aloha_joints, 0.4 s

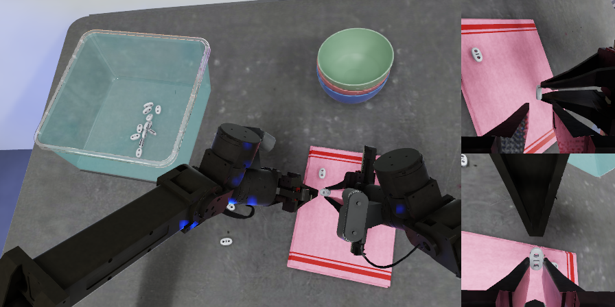R joints 33 85 46 -2 -16 -53, 314 -48 110, 44 63 -64, 88 -14 46, 11. L joints -34 93 63 -15 29 -24, 307 -8 130, 20 -75 -63, -45 -64 62, 19. Camera 2 -7 844, 47 17 -87, 7 -99 -15
[-0.592, 1.628, 1.098, -0.270, 0.511, -0.418, 0.22, 0.575, 1.484, 0.807, -0.042, -0.282, -0.931, 0.12]

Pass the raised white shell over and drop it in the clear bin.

[-0.591, 1.622, 1.099, -0.259, 0.504, -0.414, 0.22, 0.572, 1.486, 0.803, -0.012, -0.282, -0.924, 0.00]
